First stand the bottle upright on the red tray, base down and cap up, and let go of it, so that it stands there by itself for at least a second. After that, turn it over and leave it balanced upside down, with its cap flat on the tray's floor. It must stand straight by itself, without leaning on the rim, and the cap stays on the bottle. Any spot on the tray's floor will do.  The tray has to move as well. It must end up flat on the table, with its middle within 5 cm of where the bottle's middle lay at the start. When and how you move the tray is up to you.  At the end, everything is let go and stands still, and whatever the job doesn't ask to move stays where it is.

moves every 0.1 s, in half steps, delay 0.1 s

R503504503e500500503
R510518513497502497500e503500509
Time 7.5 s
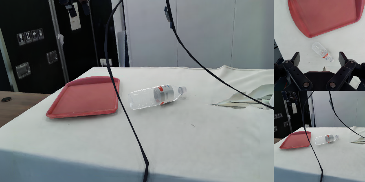C522 R454518467521597491533501594089e550464434

R522538526496502493500e506500517
R536562540493504490500e511498531
R552586553492504486500e517498543
R563602556489502483500e522494554
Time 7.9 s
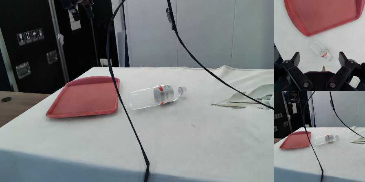C522 R457523470525596490534501594089e550464436

R576612551487500482500e529492561
R582614540486498483500e538486564
R585608526486494486500e545480565
R586598511487488487500e553472565
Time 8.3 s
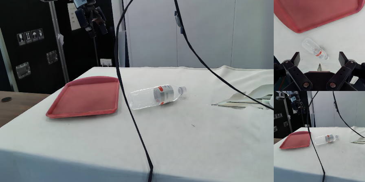C522 R468540478534593484535504594089e554464445

R588584495489482491500e563468564
R582566481490476496500e570462563
R577548469494472500500e580456559
R571526464499468504500e587450554
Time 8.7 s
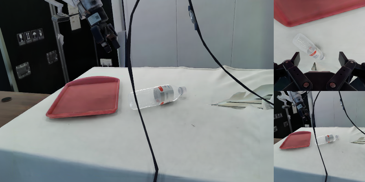C522 R479554479540589481527508596089e561463455

R563508461504466510500e592446547
R555490459508464514500e597444539
R550476459511464517500e599442532
R546466464515464518500e597442522
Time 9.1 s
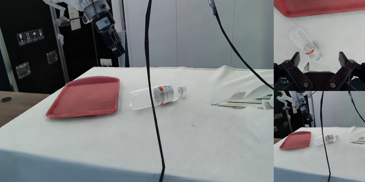C522 R485557473539591487509511599089e571459463

R541462468517466520500e593444515
R536462473520468520500e588448509
R531462478520472520500e579454503
R528466483520476517500e568458498
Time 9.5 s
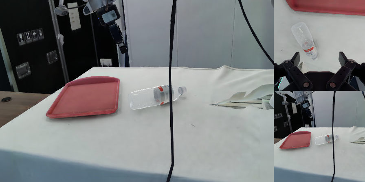C522 R488551468531595497490506599089e582454467

R524472487518482513500e557464495
R521480496515488510500e541470490
R517488503511494506500e528476489
R513492507510498504500
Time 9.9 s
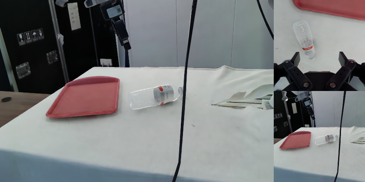C522 R490548465525597504480501598089e589451468

R511492511510500501500
R508490511510500501500
R508490511510500501500
R508490509508500503500
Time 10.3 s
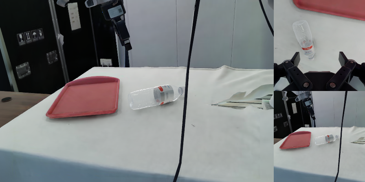C522 R491548465524597506479500598089e590450468

R508490506507502501500
R506494503
R501496501
hold
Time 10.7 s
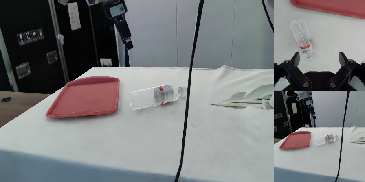C522 R492547466523597509480496598089e591448466

R496502499
R496502499
R496502499
R496502499
R496502499
R496502499
R496502499
R496502499
R507512496496498504500
R518522493493496510500
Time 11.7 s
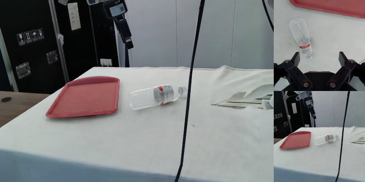C522 R492546466523597510480495598089e592448466

R545546486490492518500
R574564481487488527500
R599582475486484534500
R613592470484482538500
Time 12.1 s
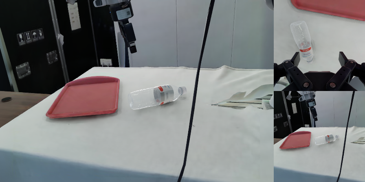C522 R496552465514599506479497598089e600447468

R616592464481480541500
R611590456480478542500
R597576453480480539500
R582564453480480537500
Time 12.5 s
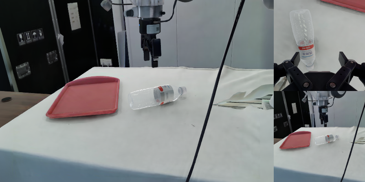C522 R512567464494600502473497596089e621447471

R565550458483482531500
R553542465484484527500
R537530472489486520500
R527522476491488517500
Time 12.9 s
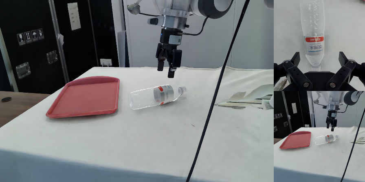C522 R523576460480598494468499595089e635452473

R514510480494490511500
R506504483497490508500
R502498487499492504500
R500496489499492504500
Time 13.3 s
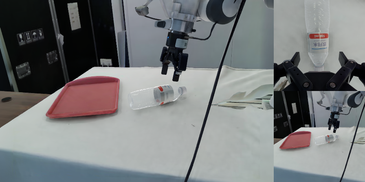C522 R526578459476597491467501594089e639454474

R501498490499492504500
R501498490499492504500
R501498490499494504500
R501498493
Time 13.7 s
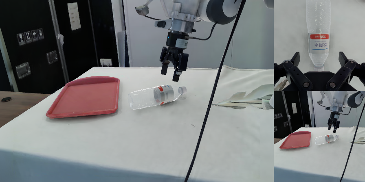C522 R526578458475596490464500593089e640454474

R501498496
hold
hold
hold
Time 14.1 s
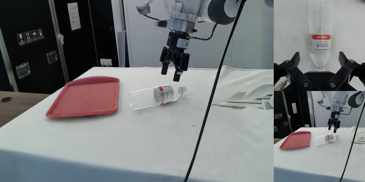C522 R526578457474596489463501593089e641455474

hold
hold
R496518499
R492534497
R484556496
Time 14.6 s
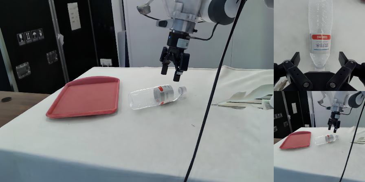C522 R526578457473596489462500593089e641456475

R476572496
R469572500
R463566503501506496500
R465552504
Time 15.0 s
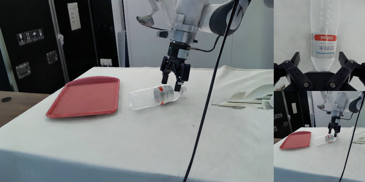C522 R526588455474596488461500592089e634459479

R467542507
R473534510
R479532510
R483524511
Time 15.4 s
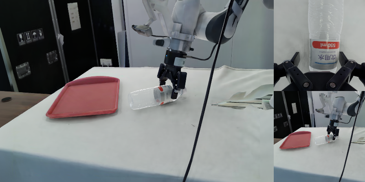C522 R523593454475596489461500592089e628463483

R484516510
R486510508
R487506510
R489506511
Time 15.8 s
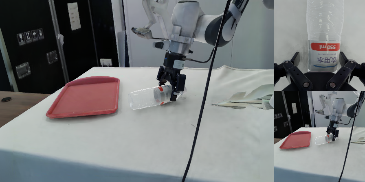C522 R522595454474596488461501592089e627465485

R489506511
R490506510
R494506506
R497504503
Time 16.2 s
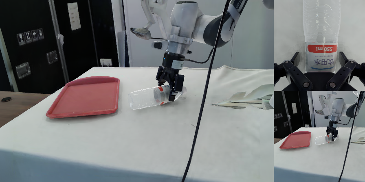C522 R521596455474596489463501593089e626465485

hold
R504500501
R506500503
R504500501
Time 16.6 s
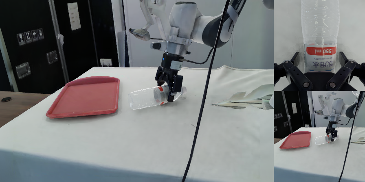C522 R520596455474596489464501593089e625465485

R504500501
hold
hold
hold
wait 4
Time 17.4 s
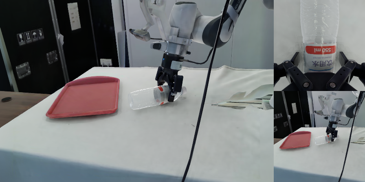C522 R521596456475596490464500593089e625465485

hold
R501498496
R501498496
R501498496499498501460
R501498496499498501460
R501498496499498501460
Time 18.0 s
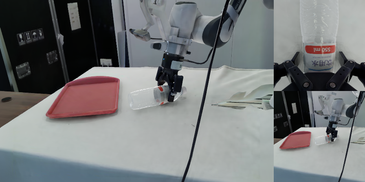C522 R521596456475596490464500593079e625465485

R500498497499498501465
R500498497500498500475
R500500497500498500475
R499500499500498500475
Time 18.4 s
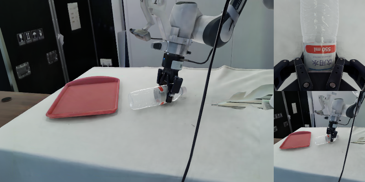C522 R521596456475596490464500593061e626465485

hold
hold
hold
hold
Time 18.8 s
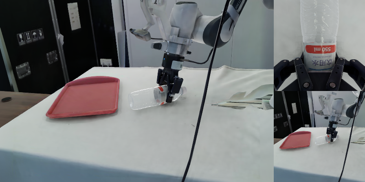C522 R521596456475596490463500593061e626465485

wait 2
R499480499497502500490
R499462499496504499490
R496422501489512494490
R496390507485520487490
R489384517480528480490
R481392524478532477490
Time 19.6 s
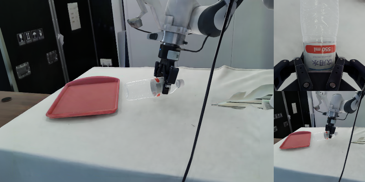C522 R518585455475595483469509595061e630463483

R467420527475536474490
R450442532472538474490
R436454535469538474490
R426458531466540474490
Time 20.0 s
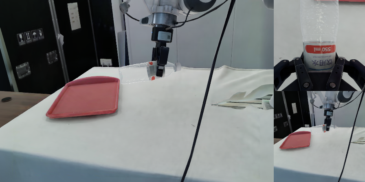C522 R514572458482595475487523596061e633460481

R419458526463542474490
R416458523463544474490
R418460525462544473490
R419460526462544473490
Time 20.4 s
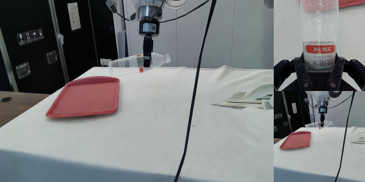C522 R505565462487592462508539592061e626463484

R419462526462544473490
R419462526462546473490
R419466526462546473490
R419466526461544471490
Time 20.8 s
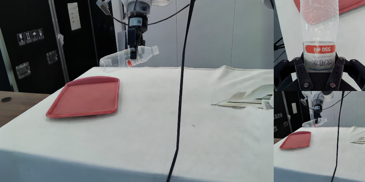C522 R496559466488586450530552580061e618468487

R419468523461544471490
R418470525461544471490
R418474525461544471490
R419476523461542471490
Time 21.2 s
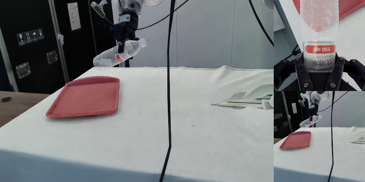C522 R486555470486577438551559562061e610473489

R419478523461542471490
R419478523461542471490
R419482523461542471490
R419484523461542471490
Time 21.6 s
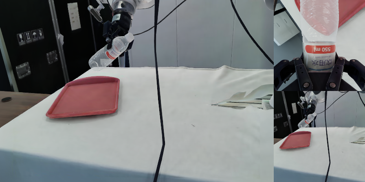C522 R477551474481567428568561539061e602478490

R421486525461542471490
R421488525461542471490
R422492523461542471490
R422494523461542471490
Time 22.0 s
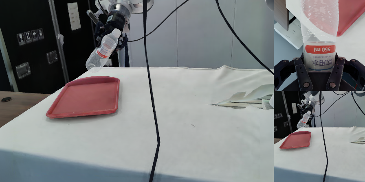C522 R467550478472557422581558513061e596485491

R421496522461542471490
R419498523461542471490
R416500523461542471490
R415502525461542471490
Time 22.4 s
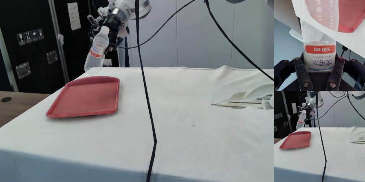C522 R459549481463546419587548487061e592490491

R415504525462542473490
R414506526462544473490
R415506525462544473490
R418504525462544473490
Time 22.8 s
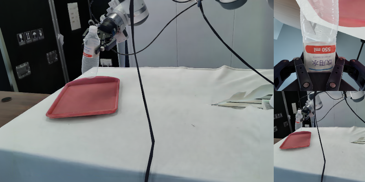C522 R449549485452536420587533463061e588496490

R418504525462542473490
R419504523462542473490
R423524522463538474490
R433540518469532477490
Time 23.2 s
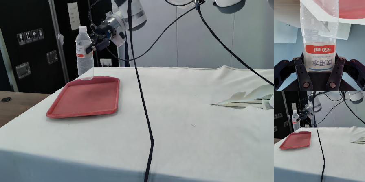C522 R440549489440529426580515442061e585499490

R448542512476524481490
R459546507482516487490
R467542504487510490490
R473536504490508493490e468514484
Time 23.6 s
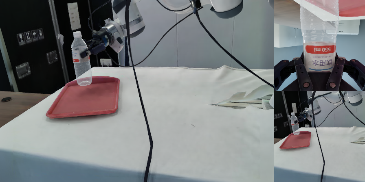C522 R435555491435526429574504433061e582503489

R475532503493508493490e468508484
R477526500494506494490
R479516498
R479514498
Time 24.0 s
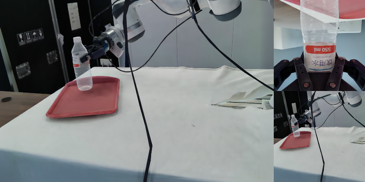C522 R434560492433525430572500431061e580505488

R480516500
R482520498
R483522497
R482518496e475500486
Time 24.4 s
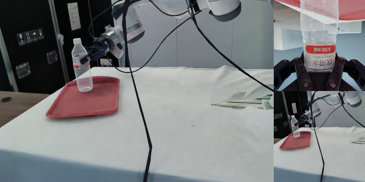C522 R434562492433526430572499431061e580506487

R482512496e475498486
R482508496
R483502497
R484498496
